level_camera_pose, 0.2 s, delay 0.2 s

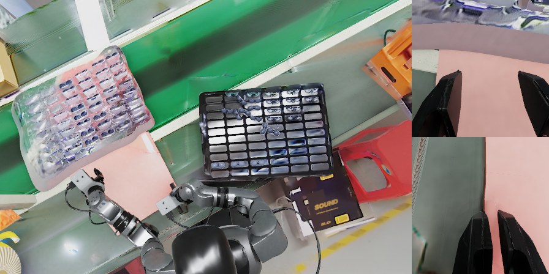R -182 1056 -34, -60 74 -29, -53 -10 84, 9. L -461 1018 68, -54 62 58, 76 5 65, 52. Camera 1084, -3 98 20, 100 4 0
R455764242440574471447490584009 L385755267446562558576505565052

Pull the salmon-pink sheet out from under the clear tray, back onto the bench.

R454764242438573472448487584000 L375762256444566550568502573040
